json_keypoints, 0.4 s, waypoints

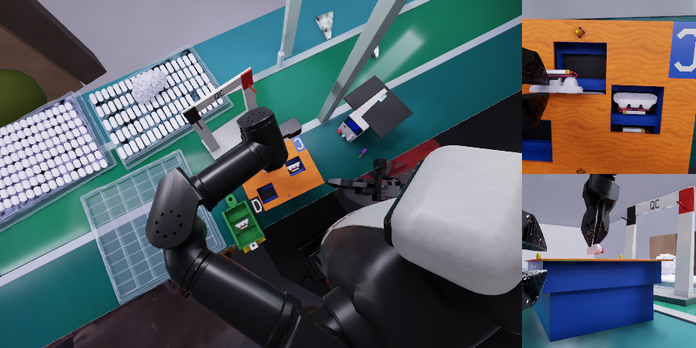R 187 -107 113, 66 75 0, 0 0 -100, 19. L 362 77 158, -21 -4 -98, -97 10 20, 6. Camera 227 192 927, 16 -10 -98, -53 -85 0
{"right": {"points": [107.5, -196.9, 112.7, 186.8, -106.8, 132.3, 186.8, -106.8, 92.8]}, "left": {"points": [386.4, 82.2, 275.8, 348.8, 78.7, 161.1, 374.4, 76.1, 155.8]}}

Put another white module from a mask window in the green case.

{"right": {"points": [107.7, -196.6, 112.9, 187.0, -106.5, 132.8, 187.0, -106.6, 92.5]}, "left": {"points": [339.7, 245.8, 299.7, 298.9, 229.0, 187.6, 318.1, 229.8, 182.3]}}
